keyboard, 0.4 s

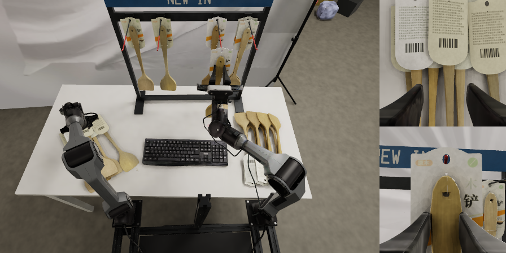R 112 541 566, 3 -40 92, 100 -1 -4, 27. L -520 870 504, -30 94 16, 80 15 59, 45. Camera 1016, 0 86 51, 100 0 0

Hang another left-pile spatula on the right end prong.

R> d1 f1 w4 x27 L> d2 f44 s8 k2 q1 j1
